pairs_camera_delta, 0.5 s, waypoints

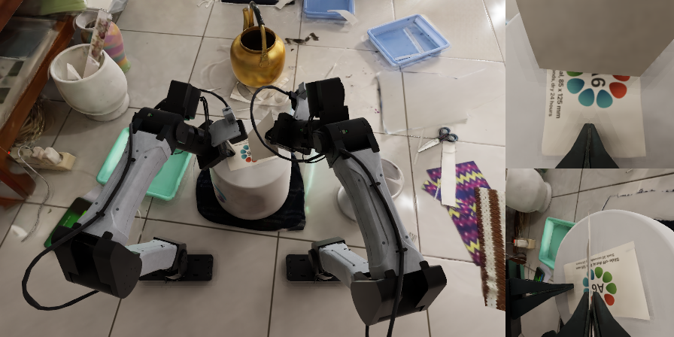R 41 -77 692, -59 -8 80, 77 23 59, 4. L -56 -39 739, 60 18 78, 29 86 -42, 0. Camera 864, -2 -46 -89

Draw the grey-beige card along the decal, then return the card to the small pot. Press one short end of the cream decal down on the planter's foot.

R: position x=+1 y=+8 z=+14 rotation rx=-0.7 ry=+0.5 rz=-0.2 grip=-4 | L: position x=-6 y=+17 z=+19 rotation rx=-3.0 ry=-2.4 rz=+1.3
